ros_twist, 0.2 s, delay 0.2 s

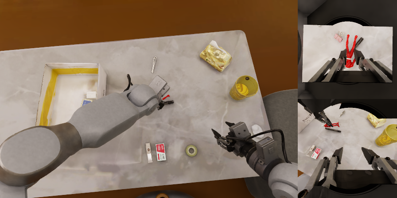R 418 -238 160, 63 25 -73, 35 -94 -2, 60. L 579 -31 49, 25 -26 -93, -73 -69 0, 24. Camera 317 37 955, 29 -3 -96, -10 -100 0

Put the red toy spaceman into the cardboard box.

right_twist: {linear: {x: 0.000, y: 0.000, z: 0.000}, angular: {x: 0.00, y: 0.00, z: 0.00}}
right_gripper: {position: 0.061}
left_twist: {linear: {x: 0.003, y: -0.001, z: 0.002}, angular: {x: 0.00, y: 0.00, z: 0.00}}
left_gripper: {position: 0.009}
